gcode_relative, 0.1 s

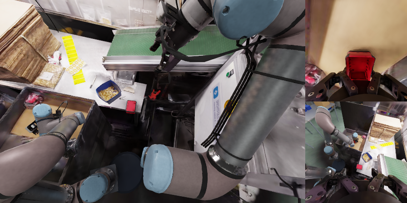R 380 -119 639, 9 43 -90, 99 -9 6, 88. L 441 567 24, 6 44 -90, -99 -11 -12, 76. Camera 80 2 980, 38 -21 -90, -24 -96 12

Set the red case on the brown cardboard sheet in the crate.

T2 G91 G1 X0.0 Y0.0 Z-1.1 A0.0 B0.0 C0.0 S35.6
